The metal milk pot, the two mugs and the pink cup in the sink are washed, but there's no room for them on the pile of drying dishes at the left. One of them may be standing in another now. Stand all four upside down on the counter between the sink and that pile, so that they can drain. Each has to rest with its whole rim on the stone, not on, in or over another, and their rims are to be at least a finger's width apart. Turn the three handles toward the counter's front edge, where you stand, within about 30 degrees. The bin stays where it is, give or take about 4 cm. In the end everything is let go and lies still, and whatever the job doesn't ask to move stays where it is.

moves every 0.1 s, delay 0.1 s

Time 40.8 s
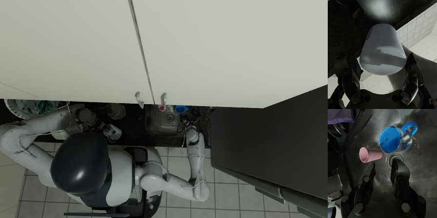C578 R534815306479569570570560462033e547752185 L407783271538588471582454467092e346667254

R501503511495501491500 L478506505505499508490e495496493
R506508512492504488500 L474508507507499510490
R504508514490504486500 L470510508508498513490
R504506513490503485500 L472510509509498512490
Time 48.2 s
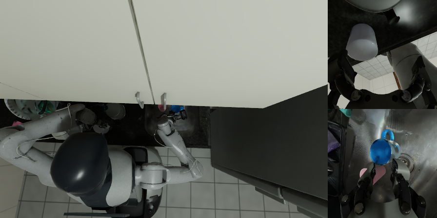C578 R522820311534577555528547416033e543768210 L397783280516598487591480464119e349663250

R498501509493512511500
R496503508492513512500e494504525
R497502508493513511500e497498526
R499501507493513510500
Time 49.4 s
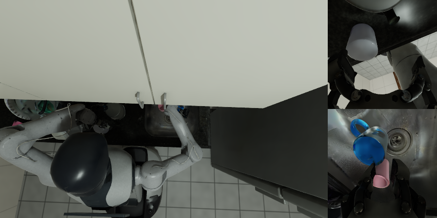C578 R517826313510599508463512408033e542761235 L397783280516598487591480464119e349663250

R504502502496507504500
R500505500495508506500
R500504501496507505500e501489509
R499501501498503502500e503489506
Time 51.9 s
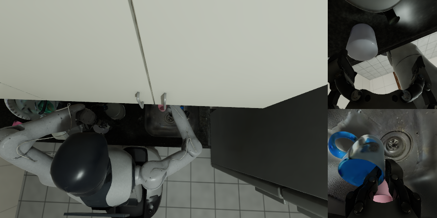C578 R518840313503600498452500412007e541755241 L397783280516598487591480464119e349664250

R500500500500500500494
R500485500503498502494 L509497500499501498500
R499471500506496503494 L517494500497502495500
R500461499509495504494 L520494500497502494500
R500460497510494505494 L519495500497502494500
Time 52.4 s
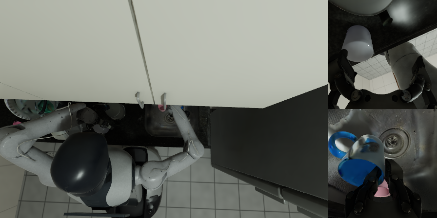C578 R518833312500600503455503411007e544753238 L401782280520597485589476463119e349664251

R501461494510494505494 L518494500497502494500
R500463490510494505494 L519494500497502494500
R498464487510494505494 L520494500497502494500
R498464485510494504494 L520494500497502494500
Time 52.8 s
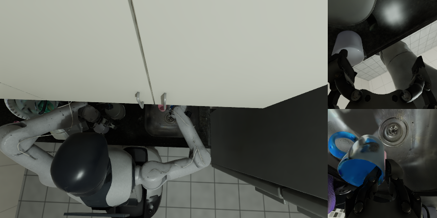C578 R516819309491598516463512408007e551744227 L409780280527594480586467461119e349666254

R501476490507496502494 L512496500498501497500
R500478488507496503494 L512496500498502497500
R495474483509495505494 L516495500497502495500e497508510
R495468479510494505494 L520494500496502494500e497510511
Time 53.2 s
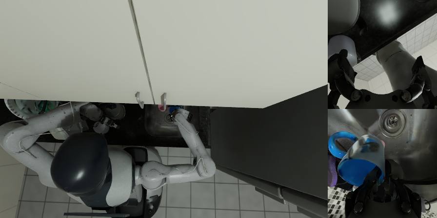C578 R514809304483595526469520407007e554736216 L415778280532592476583460460119e350668256

R500480486506497502494 L513496499498501496500
R499481484507496502494 L514496500498502496500
R492477480510494505494 L518494500497502495500
R493475475510495505494 L520494500496502494500
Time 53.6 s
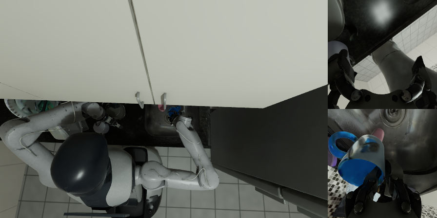C578 R511799298475590535474529408007e555725203 L421776280538588472579454460119e349671260

R494477475511495506494 L522494499496503493500
R490477474512494507494 L525493500495503493500
R493483480509496505494 L519494500497502495500
R492485481510496506494 L520494500497503494500
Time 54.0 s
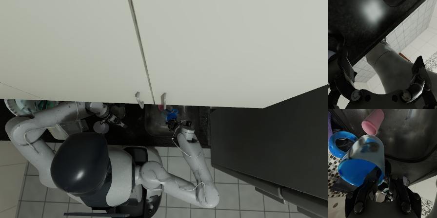C578 R507791288464581546479541411007e550714187 L430773280545583466573444460119e351674264

R486483479514494508494e479477467 L525492499495504492500
R484485476516494509494e477478468 L529492500494504492500
R486489476515494508494 L528492500494503492500
R486492479515495508494 L527493500494504491500e504520516
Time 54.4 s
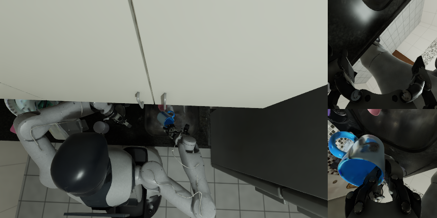C578 R501784280451566557482556419007e543707175 L440769280551575458565434461119e354679269

R485492483517496508494 L525493499495504491500e504522516
R485494484518497507494 L525493499495504491500
R486495485518497507494 L524492499494504492500
R487495487518497506494 L523494500494504492500
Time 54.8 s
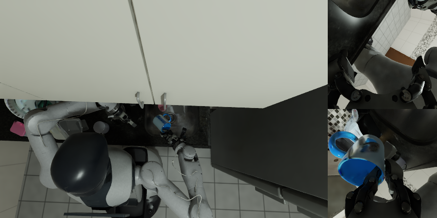C578 R495781274441545567481573435007e539705169 L450766280557565450554424463119e357687274

R489496488518498505494 L522494500495504491500
R489496489518498505494e507508506 L520495499495504491500
R488496490519498505494e511511510 L520494499494504492500
R488498490518499505494 L519495499494504492500
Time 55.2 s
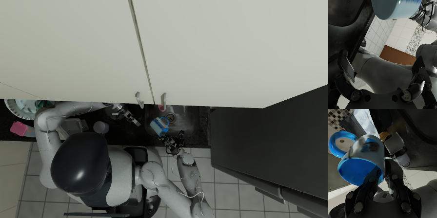C578 R491779269437521575478587457007e540708169 L459763280561554442542416466119e361694279

R488498491518499504494 L519496499495504491500
R488497491519499504494 L517497498494504491500
R489497492518499504494 L515497497495503492500
R492499495511499502494 L509498498497502495500
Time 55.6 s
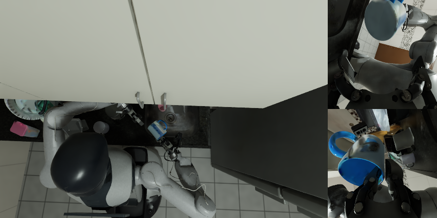C578 R488778266436498577474595481007e544715172 L466761279564541435529409471119e366703282

R493499496510499502494e501522496 L507498498497502496500
R493496496512500502494e499525492 L508499498497502495500
R494495497512501502494 L507500498497502495500
R496496498509501501494 L505500498497502497500
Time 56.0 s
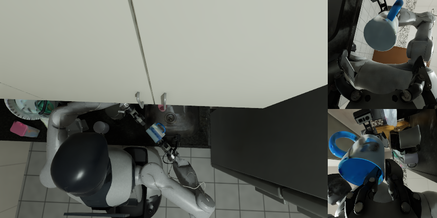C578 R485777264436485576472596496007e545723172 L469761279564534432522406474119e369708283

R495498497506500501494 L504499498498502497500
R495498497506499501494e493518488 L504500497498502496500
R496497498507500501494e490520484 L504500497497502496500
R498496499507501501494 L504501497497502496500
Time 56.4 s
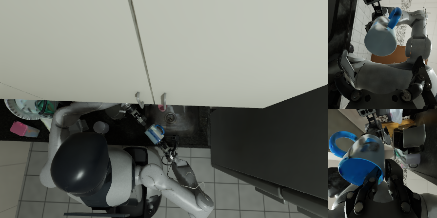C578 R483777262436478574471596504007e545729171 L471761278564529429517404476119e370712284

R498496499505501501494 L503500498498501497500
R498498499e492510489
R499498500e493507490 Le503496499
R501497501 Le503495499
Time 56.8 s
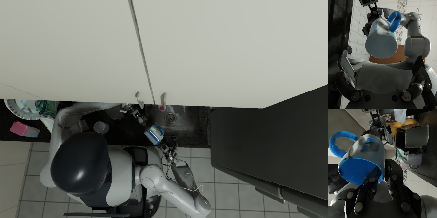C578 R483777262437474573471595508007e542733168 L472761277564524427513403479119e372714284

R500498500
R499498500
hold
hold
hold
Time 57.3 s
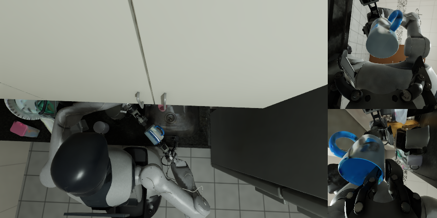C578 R483776262438473573471595509007e542734167 L472761277564525427513403479119e372713284

hold
hold
L506503492500499500500
L512506485500498500500
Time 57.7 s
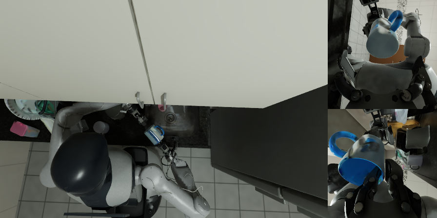C578 R483776262438473573470595509007e541734166 L472761277565525428513403479119e372713284

Re488509486 L514508481500498500500
Re484512482 L513507482
R503498502 L510505485
L508504488
